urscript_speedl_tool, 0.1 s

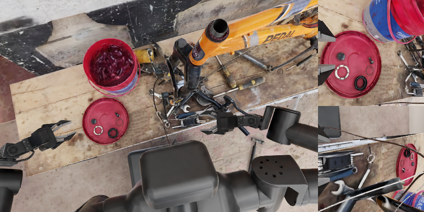R 188 912 82, -78 63 3, -4 -10 99, 55. L -352 846 53, 59 69 41, 42 17 -89, 37. Camera 969, 0 99 17, 100 0 0

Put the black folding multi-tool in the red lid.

speedl(in_tool([0.010, -0.007, 0.000, 0.02, 0.02, 0.03]), a=5) # right
rq_move(122) # right
speedl(in_tool([0.000, 0.000, 0.000, 0.00, 0.00, 0.00]), a=5) # left
rq_move(163) # left
